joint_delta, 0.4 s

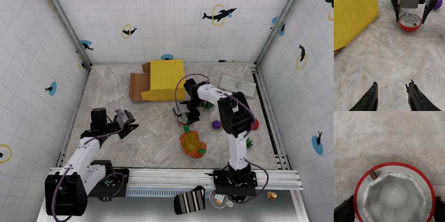R joints 28 120 84 -54 -20 -84, 321 -81 30, -14 31 -94, 93 36 -2, 82. L joints -1 54 23 -17 48 37, 233 180 131, 46 -73 -50, -84 -54 1, 32. Camera -165 -14 946, 50 4 -87, 2 -100 -3

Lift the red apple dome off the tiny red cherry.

R500498497505502500510
